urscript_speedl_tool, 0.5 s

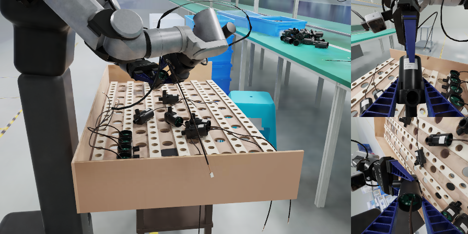R -46 299 1139, -46 58 67, 35 81 -46, 43. L -64 321 1166, 57 8 -82, -82 0 -57, 46. Camera 558, 0 37 93, 100 0 0

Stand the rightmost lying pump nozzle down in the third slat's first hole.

speedl(in_tool([-0.001, 0.001, -0.011, 0.01, -0.01, 0.01]), a=5) # right
rq_move(255) # right
speedl(in_tool([0.001, 0.000, -0.014, 0.00, 0.00, 0.00]), a=5) # left
rq_move(62) # left
